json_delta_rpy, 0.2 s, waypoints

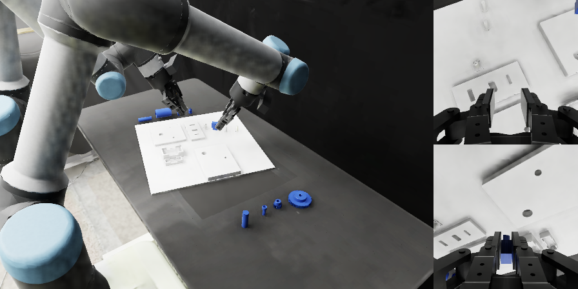R 555 2 119, -33 38 -86, -76 -64 1, 11. L 510 162 113, 39 -32 -86, -65 -76 -1, 27. Camera 19 -702 660, 49 66 -57, 81 -59 0

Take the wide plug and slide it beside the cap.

{"right": {"position": {"x": -0.4, "y": 0.6, "z": 0.0}, "rotation": {"roll": -0.2, "pitch": -0.2, "yaw": -0.2}, "grip": 0.00}, "left": {"position": {"x": 7.6, "y": -118.4, "z": 30.9}, "rotation": {"roll": -0.1, "pitch": 0.4, "yaw": -9.6}}}
